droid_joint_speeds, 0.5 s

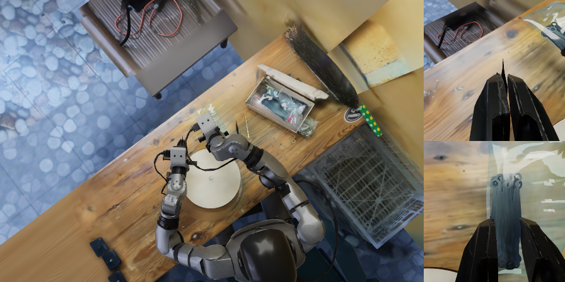R joints -86 -2 29 51 90 59 -58, 386 43 46, 48 9 -87, 22 -98 1, 20. L joints -31 52 -11 -18 -63 51 16, 369 143 57, 81 -30 -50, -35 -94 1, 5. Camera 291 63 1175, 5 -2 -100, -30 -95 0

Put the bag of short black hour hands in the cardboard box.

[-0.01, -0.22, -0.02, -0.12, 0.06, 0.22, 0.07, 0.84, 0.00, 0.00, 0.00, 0.00, 0.00, 0.00, 0.00, 0.97]
